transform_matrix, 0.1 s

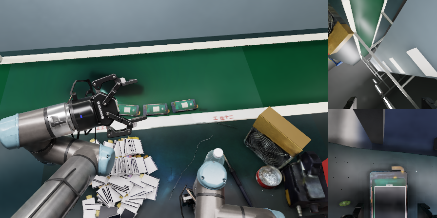R 256 -171 28, 0 0 -100, -11 99 0, 75. L 421 -5 472, 21 -98 0, 75 16 64, 88. Camera 63 -22 1000, 52 -5 -85, -10 -99 0
right matrix: -0.994 -0.112 0.000 0.256 -0.112 0.994 0.000 -0.171 0.000 0.000 -1.000 0.028; gripper: 0.075
left matrix: 0.630 0.748 0.206 0.421 0.135 0.156 -0.979 -0.005 -0.765 0.645 -0.002 0.472; gripper: 0.088

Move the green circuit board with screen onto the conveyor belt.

right matrix: -0.994 -0.112 0.000 0.257 -0.112 0.994 0.001 -0.171 0.000 0.001 -1.000 0.025; gripper: 0.076
left matrix: 0.630 0.748 0.206 0.422 0.135 0.156 -0.979 -0.005 -0.765 0.645 -0.003 0.472; gripper: 0.087
